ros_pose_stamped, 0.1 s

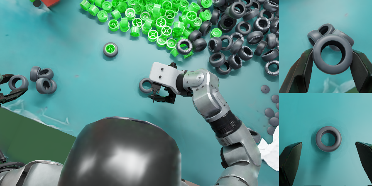R 270 -10 64, 6 64 -76, 100 -10 -1, 72. L 191 362 96, 57 -45 -69, -61 -79 1, 45. Camera 96 2 722, 21 4 -98, 19 -98 0
right_pose: {position: {x: 0.2705, y: -0.0102, z: 0.0635}, orientation: {x: -0.696, y: -0.630, z: -0.253, w: 0.234}}
right_gripper: {position: 0.0716}
left_pose: {position: {x: 0.1908, y: 0.3623, z: 0.0958}, orientation: {x: 0.871, y: -0.293, z: 0.372, w: 0.132}}
left_gripper: {position: 0.0455}

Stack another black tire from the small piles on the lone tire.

right_pose: {position: {x: 0.2716, y: -0.0105, z: 0.0657}, orientation: {x: -0.695, y: -0.630, z: -0.253, w: 0.238}}
right_gripper: {position: 0.0724}
left_pose: {position: {x: 0.1926, y: 0.3632, z: 0.0996}, orientation: {x: 0.869, y: -0.293, z: 0.378, w: 0.128}}
left_gripper: {position: 0.0353}
